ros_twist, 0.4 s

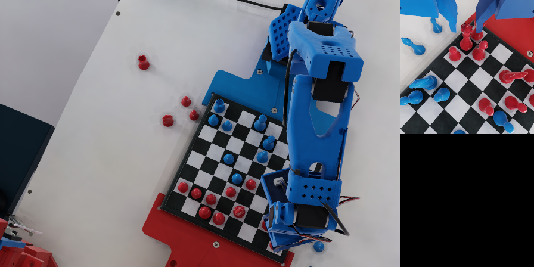R 241 80 58, 2 1 -100, 61 -79 1, 15. Camera 335 -12 725, -24 -10 -97, -40 92 0

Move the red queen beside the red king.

twist: {linear: {x: 0.001, y: -0.001, z: -0.004}, angular: {x: 0.00, y: 0.01, z: 0.00}}
gripper: {position: 0.000}
